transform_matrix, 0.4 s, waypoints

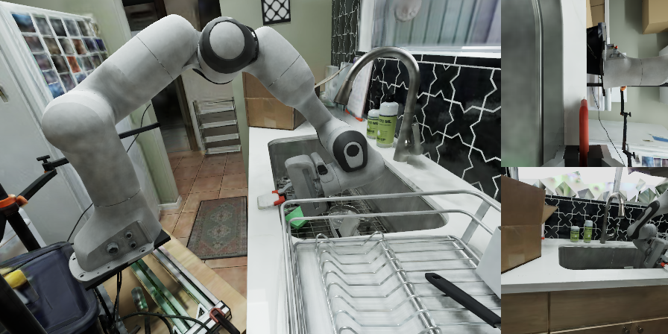R 365 -223 271, -69 68 -25, -18 17 97, 5. Camera -111 -625 677, 60 67 -44, 70 -71 -12
matrix: -0.706 -0.176 -0.686 0.365 -0.708 0.174 0.684 -0.223 -0.001 0.969 -0.248 0.271; gripper: 0.005

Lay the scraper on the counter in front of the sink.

matrix: -0.707 -0.179 -0.684 0.365 -0.707 0.175 0.685 -0.224 -0.003 0.968 -0.250 0.271; gripper: 0.045
